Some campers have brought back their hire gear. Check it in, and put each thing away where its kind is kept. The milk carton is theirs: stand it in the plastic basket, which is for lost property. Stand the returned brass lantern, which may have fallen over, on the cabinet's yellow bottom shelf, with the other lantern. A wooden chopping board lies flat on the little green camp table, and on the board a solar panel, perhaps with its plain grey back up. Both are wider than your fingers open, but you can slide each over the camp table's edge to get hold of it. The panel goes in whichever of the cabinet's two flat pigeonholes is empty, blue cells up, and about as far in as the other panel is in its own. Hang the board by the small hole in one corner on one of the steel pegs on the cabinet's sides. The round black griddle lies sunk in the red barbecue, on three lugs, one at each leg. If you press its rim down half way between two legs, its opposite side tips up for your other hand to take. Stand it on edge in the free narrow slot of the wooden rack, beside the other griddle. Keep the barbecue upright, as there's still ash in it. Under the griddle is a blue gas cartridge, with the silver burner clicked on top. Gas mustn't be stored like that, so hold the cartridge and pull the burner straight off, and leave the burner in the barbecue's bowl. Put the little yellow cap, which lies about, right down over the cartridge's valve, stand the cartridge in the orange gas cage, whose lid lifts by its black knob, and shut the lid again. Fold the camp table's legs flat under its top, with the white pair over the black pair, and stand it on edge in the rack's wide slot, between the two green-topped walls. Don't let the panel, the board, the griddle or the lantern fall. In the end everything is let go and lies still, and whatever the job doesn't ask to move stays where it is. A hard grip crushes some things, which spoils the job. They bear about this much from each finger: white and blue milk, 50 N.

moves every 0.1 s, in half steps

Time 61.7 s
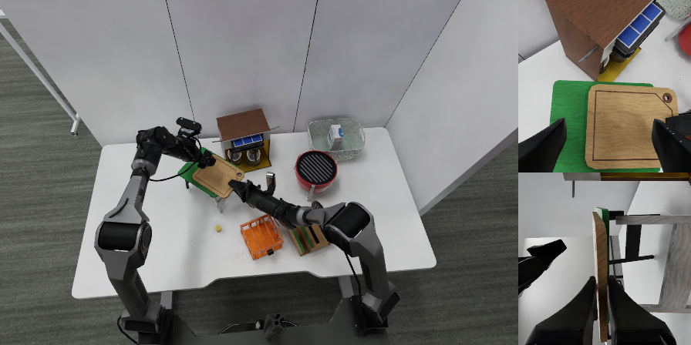C560 R476723368418511557509599494008 L455705382539586534582485444080

R497478499501500502491 L490500506
R499488498500500500494 L495500503
R501498497499500498494
R499498498499500498494
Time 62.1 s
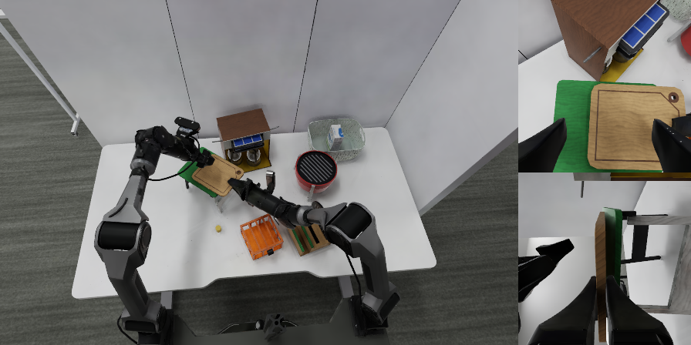C560 R476721369418509557507600495007 L454705383539586534582485445080

hold
hold
hold
hold
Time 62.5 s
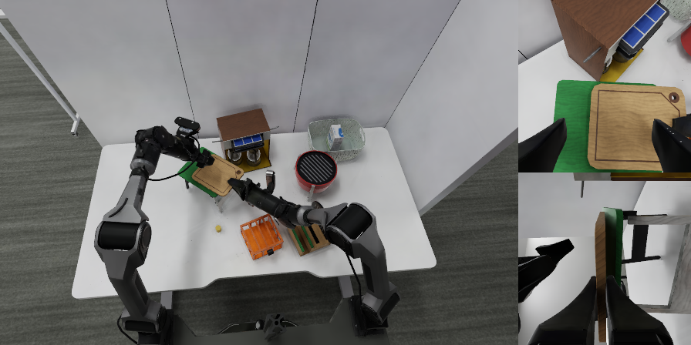C560 R476721368418510557508600494007 L454705383539586534582485445080

hold
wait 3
R503468498501500497494
R508438498
R530430496511502484494
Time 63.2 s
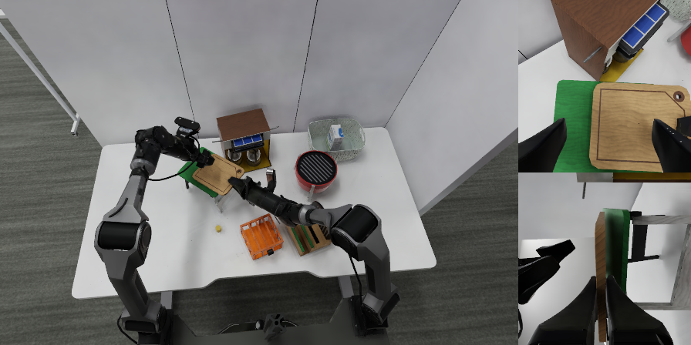C560 R477717368419514557512599492007 L454705383539586534582485445080

R553428496522502475494
R566438504529504466494
R573448516531508462494
R575452527533510461494
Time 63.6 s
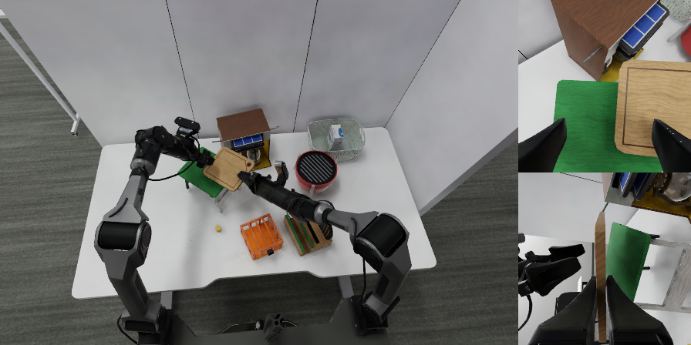C560 R487708369424522561530595503007 L454705383539586534582485445080

R575452532533512461494
R576450536530512461494
R577450538529512459494
R577450538526510458494
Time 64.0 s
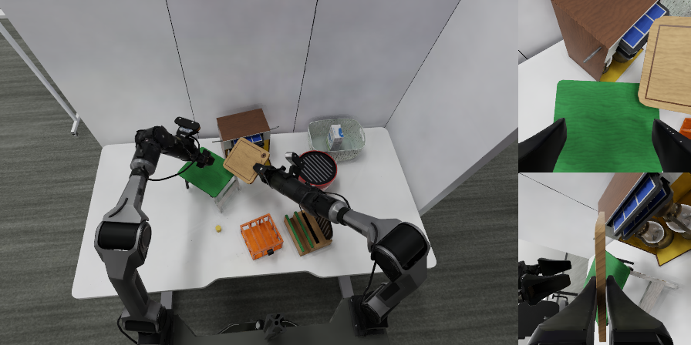C560 R499703373435532569553584512007 L454705383539586534582485445080

R575444539524510459494
R571444536521510457494
R570446535520510455494
R568448531516508453494
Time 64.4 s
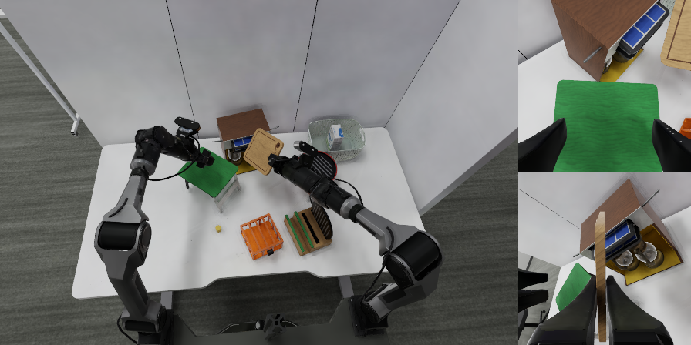C560 R511698378448542574573567514007 L454705383539586534582485445080

R567448529514510454494
R562454528511510453494
R557460529511510453494
R549472531509508453494
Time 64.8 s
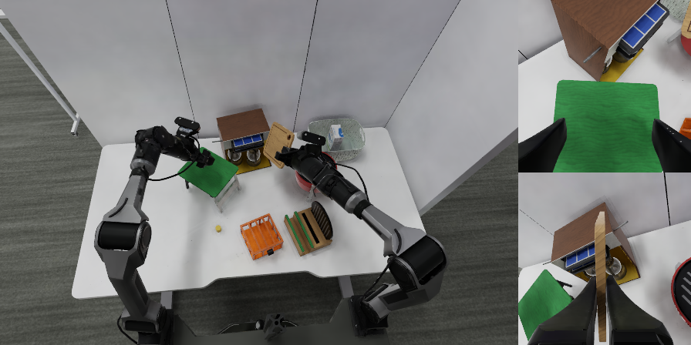C560 R521693382465552578589544511007 L454705383539586534582485445080

R540482532504508453494
R528498539501506452494
R520516544496504451495
R513534556492500451494
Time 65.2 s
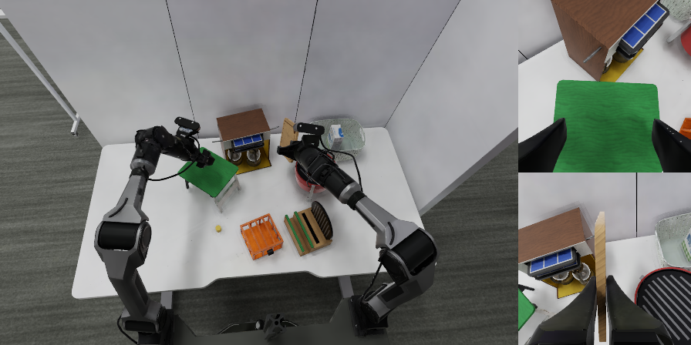C560 R526693388483561578598519506007 L454705383539586534582485445080

R509546565488500453494
R506536552492498467494
R504538553492496475494
R501540563492494479494
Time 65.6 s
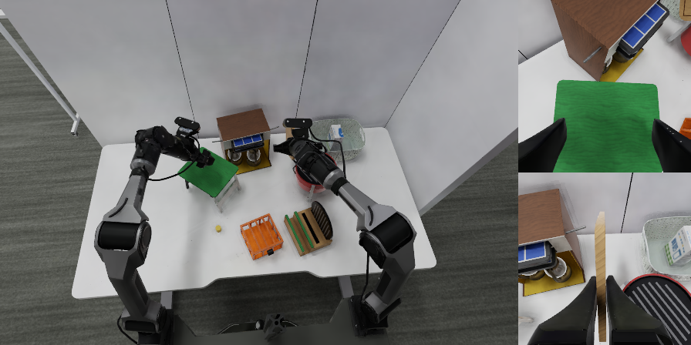C560 R526701395495568573600500507007 L454705383539586534582485445080

R502546573492492479494
R504536556492494484494
R503542555492492486495
R501542556493490488494
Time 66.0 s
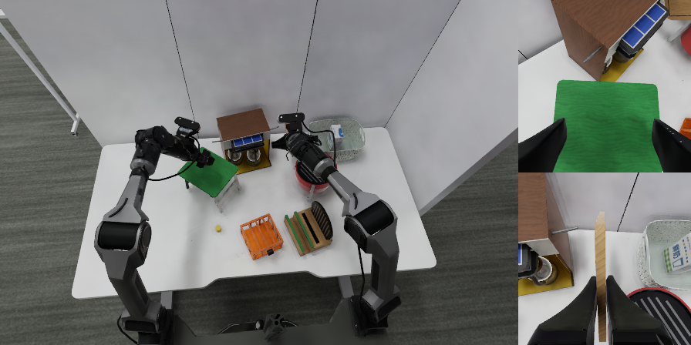C560 R526709404499573568599490511007 L454705383539586534582485445080

R501542556494488490494
R504538549495490491494
R505526539496492493494
R498516532498492497494
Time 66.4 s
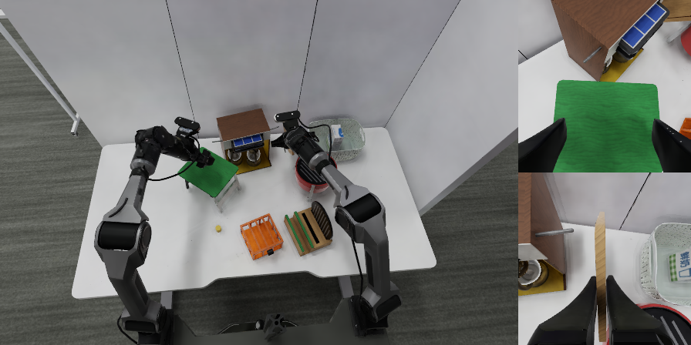C560 R526717410500577564598486517007 L454705383539586534582485445080

R492512526501490497494
R489510525501490497494
R490510522502492499495
R494508520502492499494
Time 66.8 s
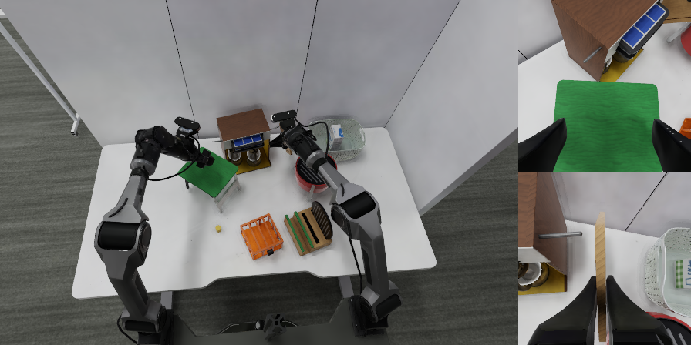C560 R524720412498578562596485522007 L454705383539586534582485445080

R494506520502492499494
R495506522502494499494
R496504521502494499495
R500502516
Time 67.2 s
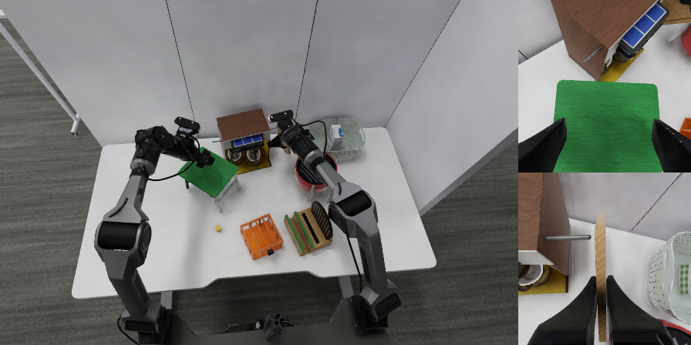C560 R522722413497579561595484526007 L454705383539586534582485445080

R504498514
R504494514
R504494514
R504494514
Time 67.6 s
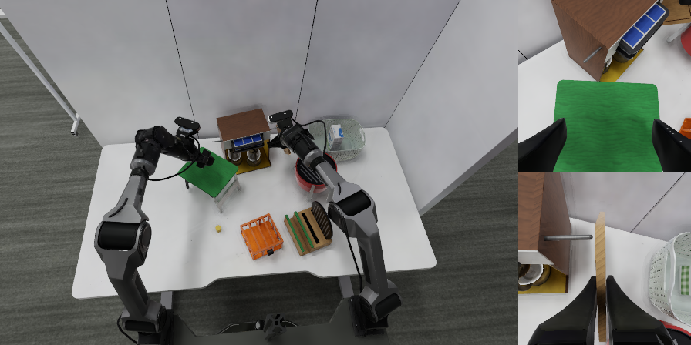C560 R522722413497580561595483527007 L454705383539586534582485445080

R506494513
R505494511
R501494509
R497496507
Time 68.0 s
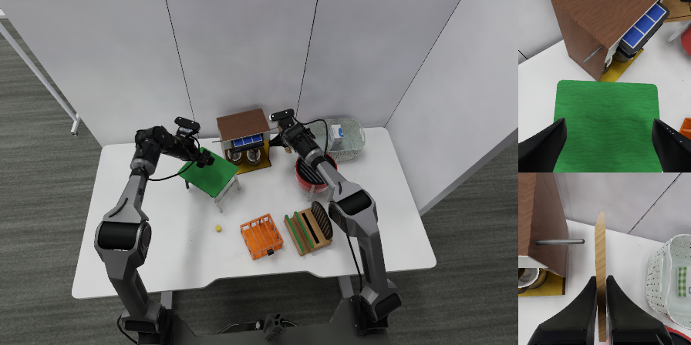C560 R523721415497579561595483526007 L454705383539586534582485445080

R495498503
hold
hold
hold
